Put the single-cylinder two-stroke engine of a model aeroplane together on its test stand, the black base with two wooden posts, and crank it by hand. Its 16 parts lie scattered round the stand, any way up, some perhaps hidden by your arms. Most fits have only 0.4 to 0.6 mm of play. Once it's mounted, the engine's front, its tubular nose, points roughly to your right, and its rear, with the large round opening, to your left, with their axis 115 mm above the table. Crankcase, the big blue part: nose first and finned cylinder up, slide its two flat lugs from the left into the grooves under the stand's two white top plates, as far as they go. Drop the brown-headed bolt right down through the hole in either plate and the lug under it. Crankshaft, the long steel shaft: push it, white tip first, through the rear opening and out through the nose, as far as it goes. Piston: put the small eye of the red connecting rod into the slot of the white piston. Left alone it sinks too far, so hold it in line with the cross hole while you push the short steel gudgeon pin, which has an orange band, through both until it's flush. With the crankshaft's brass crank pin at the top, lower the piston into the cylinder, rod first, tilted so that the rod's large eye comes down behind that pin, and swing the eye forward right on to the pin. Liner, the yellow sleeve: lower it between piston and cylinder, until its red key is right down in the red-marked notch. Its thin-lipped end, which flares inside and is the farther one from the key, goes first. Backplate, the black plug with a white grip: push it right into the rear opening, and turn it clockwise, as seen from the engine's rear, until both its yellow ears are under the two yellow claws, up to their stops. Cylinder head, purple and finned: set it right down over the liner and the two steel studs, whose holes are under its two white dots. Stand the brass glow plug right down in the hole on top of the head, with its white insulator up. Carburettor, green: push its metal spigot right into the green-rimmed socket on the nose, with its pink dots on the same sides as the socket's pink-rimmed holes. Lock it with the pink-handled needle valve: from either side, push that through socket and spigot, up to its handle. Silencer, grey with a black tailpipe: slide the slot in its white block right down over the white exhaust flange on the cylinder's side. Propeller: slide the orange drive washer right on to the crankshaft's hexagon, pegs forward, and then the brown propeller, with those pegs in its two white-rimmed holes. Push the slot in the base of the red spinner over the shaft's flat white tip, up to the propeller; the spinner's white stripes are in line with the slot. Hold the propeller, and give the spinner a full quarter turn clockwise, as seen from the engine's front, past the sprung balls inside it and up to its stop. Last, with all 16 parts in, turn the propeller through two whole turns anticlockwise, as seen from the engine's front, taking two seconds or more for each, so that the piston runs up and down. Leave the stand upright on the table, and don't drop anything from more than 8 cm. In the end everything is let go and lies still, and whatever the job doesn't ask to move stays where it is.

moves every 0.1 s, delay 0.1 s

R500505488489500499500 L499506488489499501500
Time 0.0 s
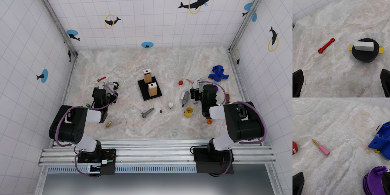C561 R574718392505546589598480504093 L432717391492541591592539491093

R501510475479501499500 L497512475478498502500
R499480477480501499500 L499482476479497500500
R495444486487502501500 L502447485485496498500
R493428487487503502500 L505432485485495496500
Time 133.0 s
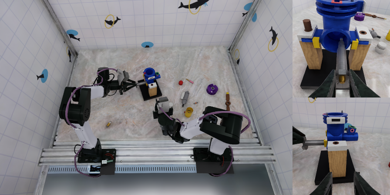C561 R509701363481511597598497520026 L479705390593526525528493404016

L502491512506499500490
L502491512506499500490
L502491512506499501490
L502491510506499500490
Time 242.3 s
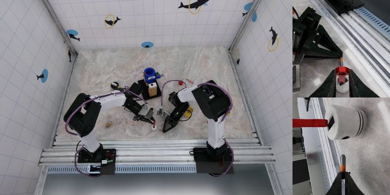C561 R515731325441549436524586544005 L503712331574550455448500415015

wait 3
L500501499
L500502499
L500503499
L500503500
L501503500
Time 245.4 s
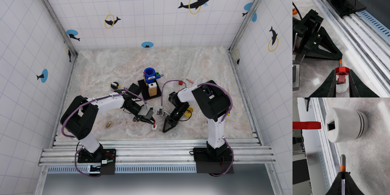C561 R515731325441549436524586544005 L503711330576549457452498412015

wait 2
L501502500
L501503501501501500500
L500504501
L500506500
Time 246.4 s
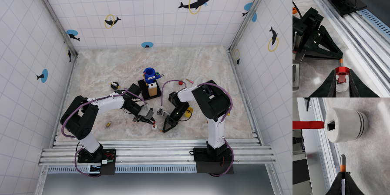C561 R515731325441549436524586544005 L503711331576550458452499412015

L500504500
L500504500
L500504500
L500504500
L500503500
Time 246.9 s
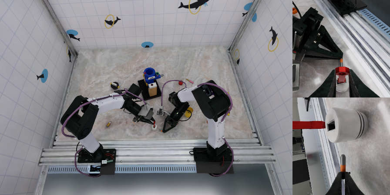C561 R515731325441549436524586544005 L503712331576550458452499412015

hold
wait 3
L501501501
L501501501500499500500
L501502501
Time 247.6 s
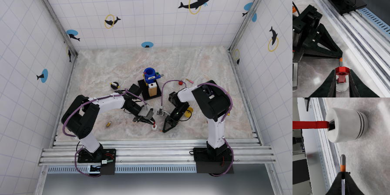C561 R515731325441549436524586544005 L503713331576550457451499413015

L501502501
L500504500499498500500
L500505499
L500505499
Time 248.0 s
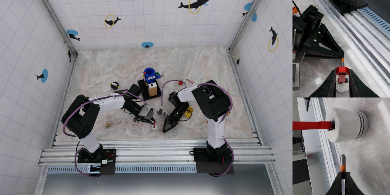C561 R515731325441549436524586544005 L504713331576549458452501413015

L500504499
L500503499
L499502499498498501500
L500501499498498501500
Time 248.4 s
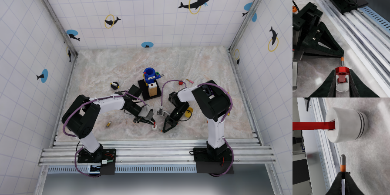C561 R515731325441549436524586544005 L504714331577549459452501412015

L499501499498498501500
hold
hold
hold
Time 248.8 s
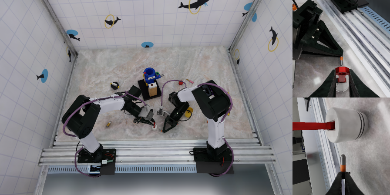C561 R515731325441549436524586544005 L504715330577549459453499412015

hold
L501500501
L502502503502498499500
L502504502502498499500
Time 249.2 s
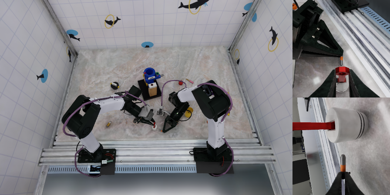C561 R515731325441549436524586544005 L504715331577549459454498411015

L502505502501497500500
L502504501
L501504501501498500500
L501502500
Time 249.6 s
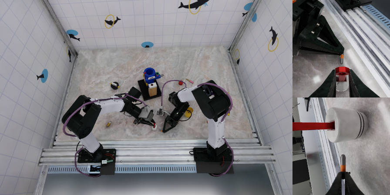C561 R515731325441549436524586544005 L504717330577550461456498410015

L501500501
L501499501
L501498501
L501498501
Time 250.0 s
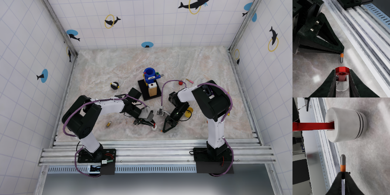C561 R515731325441549436524586544005 L504718330578550462457498410015

L501498501
L501498501
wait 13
R499499500500497499500
R498499501500493498500
R496499503500493498500
R495501504500493497500
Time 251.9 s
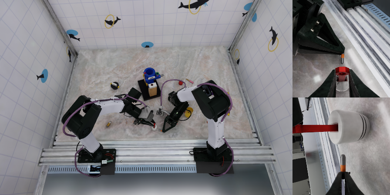C561 R514730326442550435522586547005 L504718330578550462457498410015

R498505502498494496500
R500506500497495495500
R501506499496497495500
R502506499496498496500
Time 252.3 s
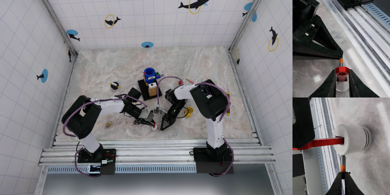C561 R512729327446552434519584550005 L504718331578550462457498410015

R502506499496499496500
R501506499496499497500
R501506499496499497500
R501505498497499497500
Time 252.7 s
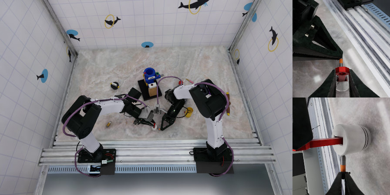C561 R512729327447551433519585549005 L504718331578550462457498410015

R501502498
R501500498
hold
hold
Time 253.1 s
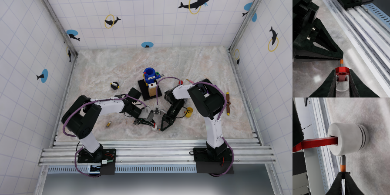C561 R512730327448551431521585548005 L504718331578550462457498410015

hold
R500500501
R498500501
R497500502
R497501501
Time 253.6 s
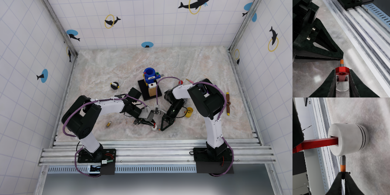C561 R512730327448551431521585548005 L504718331578550462457498410015

R497501501
R497500501
R497500502
R496500502
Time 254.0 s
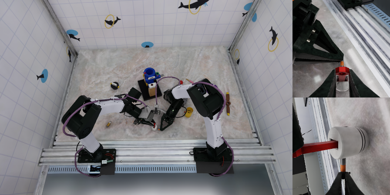C561 R511730327449551431520585549005 L504718331578550462457498410015

R497500502
R498500501
hold
hold
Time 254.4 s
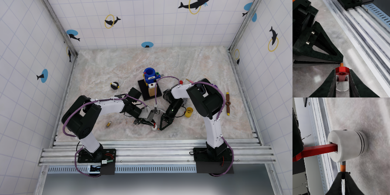C561 R511730328449552431520585549005 L504718331578550462457499410015

R498500500
R497500501499500499500
R496499501
R495499502
R496499501499499500500
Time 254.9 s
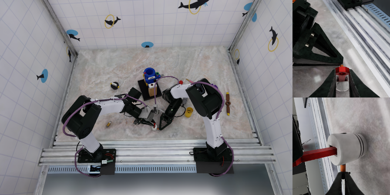C561 R510730328449552431521585549005 L504718331578550462457499410015

R497500501
R497500501
R496500502
R497500502
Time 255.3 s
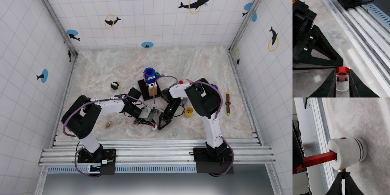C561 R509730329450551430521585548005 L504718331578550462457499410015

R498500501
hold
hold
R499500500500499500514
R499500500500499500508
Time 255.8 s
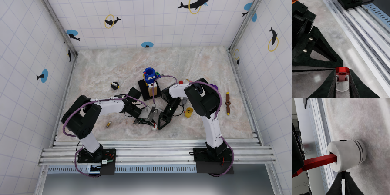C561 R508730329450551430521585548006 L504718331578550462457499410015

hold
hold
hold
hold
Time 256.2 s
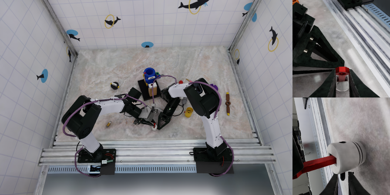C561 R508730329451551430521585548013 L504718331578550462457499410015

hold
hold
hold
hold
hold
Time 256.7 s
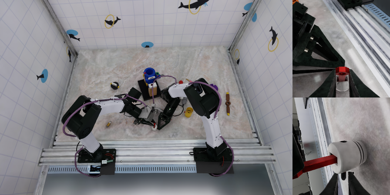C561 R508730329451551429521585548013 L504718331578550462457499410015

R500501503503501503500
R501502506504503504500
R501503504505508508500
R501504502506513511500
R502499501506514511495
R499494507507513511495
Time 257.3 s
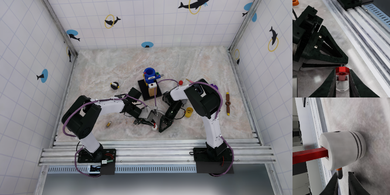C561 R511733325447550431521586546011 L504718331578550462457499410015

R495492510506511510495
R496493507504510509495
R498493505503509508500
R499491504503509507500
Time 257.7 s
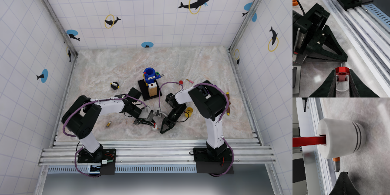C561 R512734324441549436521586546000 L504718331578550462457499410015

R498490505503508507500
R497490507503507507500
R496491509503506507507
R496491510503505506500
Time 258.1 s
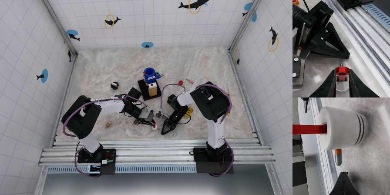C561 R512734323438548438522587545000 L504718331578550462457499410015

R496491509503505506500
R496491508503505506500
R496491508503505506500
R497492507503504505500
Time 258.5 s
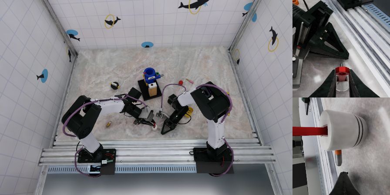C561 R512733323436547439522587545000 L504718331578550462457499410015

R497495506503502504500
R498498503
hold
hold
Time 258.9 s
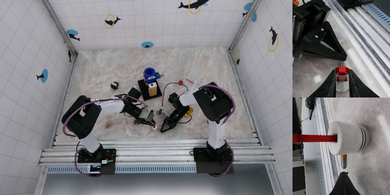C561 R511731325433546442519586547000 L504718331578550462457499410015

hold
hold
R498500501500501499500
R496500502500502499500
R495500502
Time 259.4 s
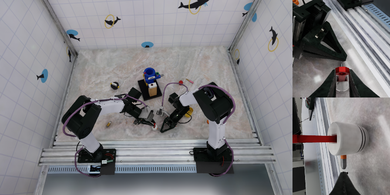C561 R511732325432546443520586546000 L504718331578550462457499410015

R494500502
R494500501
R494500501
R494500501
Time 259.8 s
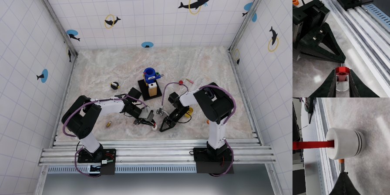C561 R510732326431547444522586546000 L504718331578550462457499410015

R493500501
R492500502
R491500502
R490500503
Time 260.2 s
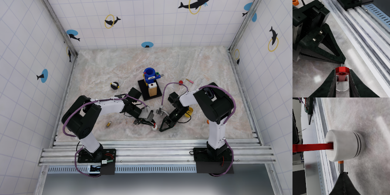C561 R510732327431547444522586545000 L504718331578550462457499410015

R489499504
R489499504
R490500504
R490501504
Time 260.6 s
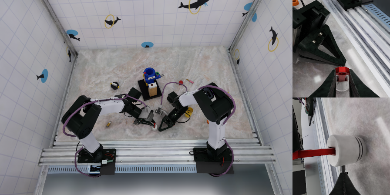C561 R509731327431547445522586545000 L504718331578550462457499410015

R490501504
R491501503
R492502502
R493503501
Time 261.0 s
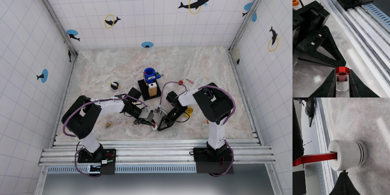C561 R508731328431547445522586546000 L504718331578550462457499410015

R493503501
R494502501
R495503502
R497504501
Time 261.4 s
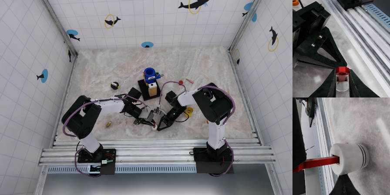C561 R507731328431547444521586546000 L504718331578550462457499410015

R498503501
R498501502
R498499502
R498499502
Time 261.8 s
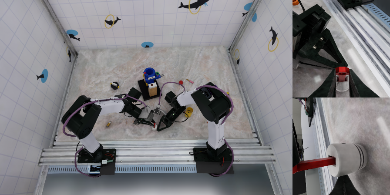C561 R506732327432547444522586545000 L504718331578550462457499410015

R498499502
R499499502
R504499499
R508499497
R508500497
R511500494
R514500492
R516500491
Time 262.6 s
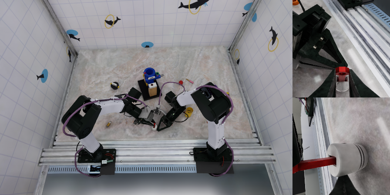C561 R506732328432547444520586547000 L504718331578550462457499410016

R516500491
R517499490
R518499488
R520498487498501499500
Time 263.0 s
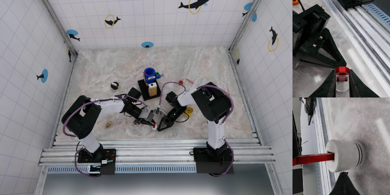C561 R508732328432547444519586548000 L504718331578550462457499410016

R518498487497501498500
R515496489
R513495490
R513495490497501498500
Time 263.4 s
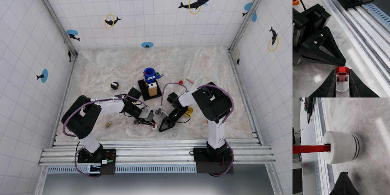C561 R509733327431546444519586548000 L504718331578550462457499410016

R513495490497501498500
R513495490497501498500
R511495490497501498500
R507497492498500498500
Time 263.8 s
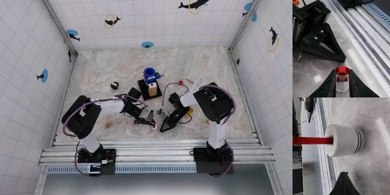C561 R511732326431546445519586548000 L504718331578550462457499410016

R504499495
R502501498
hold
hold
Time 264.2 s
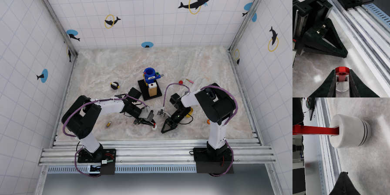C561 R512731324431546444520586546000 L504718331578550462457499410016

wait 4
R515493502498499498500 L496493497496498503500
R529484504495498497500 L493486495493497506500
R531480517498499498500 L489485501488492512500
R525481526502498500500 L486487509483487518500
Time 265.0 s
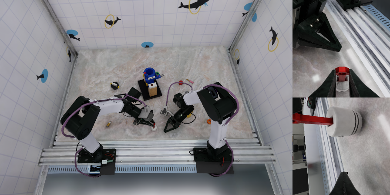C561 R517729326431545444522587544000 L503716330577551461458495409016

R515489516502497500500 L480495519477481525500
R509496503499496499500 L472503526472475532500
R505502494497496497500 L465507528468471536500
R503504495497497497500 L461512526465469539500
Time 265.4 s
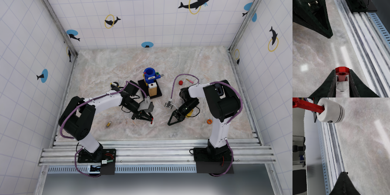C561 R522724333429546447520586548000 L501710337575556465475474407015

R501505497497497497500 L458514522463468540500
R501505498497498497500 L457513520462468540500
R500504499498498498500 L456513519462468540500
R500502500 L456514519461468540500
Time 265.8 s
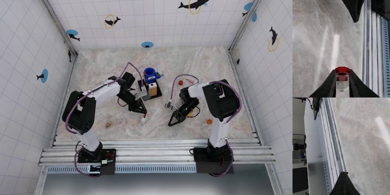C561 R522724332431546445520586546000 L492710348566568468515446417015

R499501500 L456517519461468540500
L456519519461468541500
L455521518461469541500
L454522517462469541500
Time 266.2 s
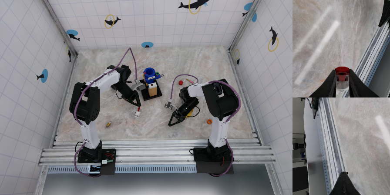C561 R522725332431546444521586546000 L483713360555576465555435448015

L456523517466472537500
L457523516469474534500
L464522509475481527500
L470522502479486522500
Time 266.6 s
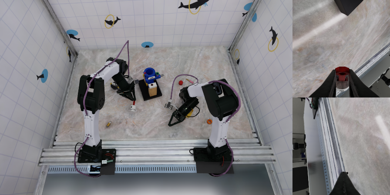C561 R522725332431546444521586546000 L475719371545580460582445482015

L476520494483492517500
L481520491486495513500
L483520490489497511500
L484520490490499509500
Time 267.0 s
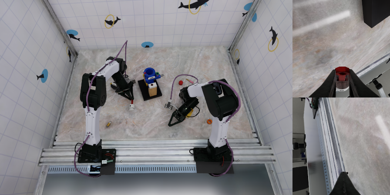C561 R522725332431546444520586546000 L472723374542580457587452495015

L484522489490499509500
L484525487490500508500
L484523488490500508500
L484521488491500508500
